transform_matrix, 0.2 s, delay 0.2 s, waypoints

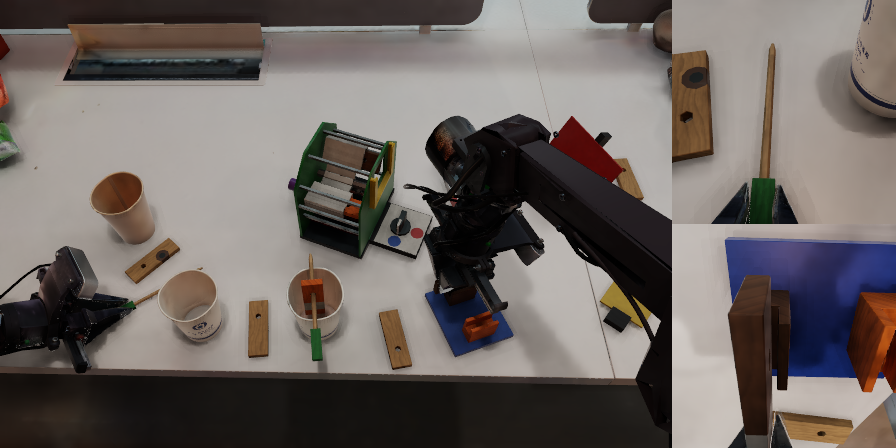R 366 -94 63, -6 16 -98, -93 -36 0, 8. L 348 344 12, 48 -68 -55, -82 -58 1, 11. Camera 8 8 711, 57 5 -82, 4 -100 -4
right matrix: 0.358 -0.932 -0.062 0.366 -0.917 -0.363 0.163 -0.094 -0.174 -0.002 -0.985 0.063; gripper: 0.008
left matrix: 0.323 -0.817 0.477 0.348 -0.447 -0.576 -0.684 0.344 0.834 0.007 -0.551 0.012; gripper: 0.011

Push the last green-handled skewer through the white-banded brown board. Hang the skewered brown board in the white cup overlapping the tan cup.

right matrix: 0.515 -0.850 0.111 0.360 -0.857 -0.505 0.103 -0.074 -0.032 -0.149 -0.988 0.103; gripper: 0.000
left matrix: 0.326 -0.818 0.475 0.347 -0.451 -0.576 -0.682 0.344 0.831 0.009 -0.556 0.013; gripper: 0.000
